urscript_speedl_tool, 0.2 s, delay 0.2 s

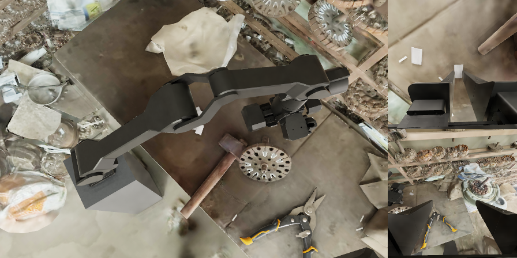R 297 473 -103, 66 66 36, 49 -2 -87, 86. L 209 737 255, -1 100 0, -95 -1 -30, 14. Camera 749, 0 96 29, 100 0 0

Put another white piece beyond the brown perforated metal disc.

speedl(in_tool([0.000, 0.000, 0.000, 0.00, 0.00, 0.00]), a=5) # right
rq_move(0) # right
speedl(in_tool([0.009, -0.007, -0.033, 0.02, -0.02, 0.00]), a=5) # left
rq_move(227) # left
